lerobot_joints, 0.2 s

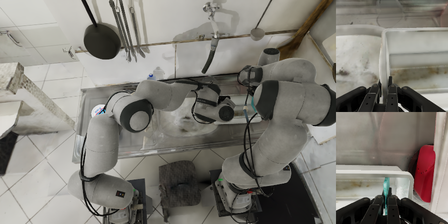R joints -7 11 -18 -130 -10 136 -15, 455 -550 140, -13 -14 -98, -3 -99 14, 7. L joints -20 45 -46 -104 80 134 -106, 399 -286 96, 45 -13 -88, -14 -99 8, 14. Camera -104 36 1135, 47 -3 -88, -11 -99 -2
{"right_j1.pos": -6.9, "right_j2.pos": 10.7, "right_j3.pos": -18.0, "right_j4.pos": -130.1, "right_j5.pos": -10.4, "right_j6.pos": 136.0, "right_j7.pos": -14.8, "right_grip.pos": 7, "left_j1.pos": -20.3, "left_j2.pos": 45.1, "left_j3.pos": -45.7, "left_j4.pos": -103.7, "left_j5.pos": 79.7, "left_j6.pos": 133.8, "left_j7.pos": -105.8, "left_grip.pos": 16}

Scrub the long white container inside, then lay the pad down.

{"right_j1.pos": -6.9, "right_j2.pos": 13.2, "right_j3.pos": -20.3, "right_j4.pos": -128.1, "right_j5.pos": -16.0, "right_j6.pos": 140.1, "right_j7.pos": -11.2, "right_grip.pos": 1, "left_j1.pos": -20.0, "left_j2.pos": 44.5, "left_j3.pos": -45.9, "left_j4.pos": -104.5, "left_j5.pos": 79.4, "left_j6.pos": 133.5, "left_j7.pos": -105.8, "left_grip.pos": 0}
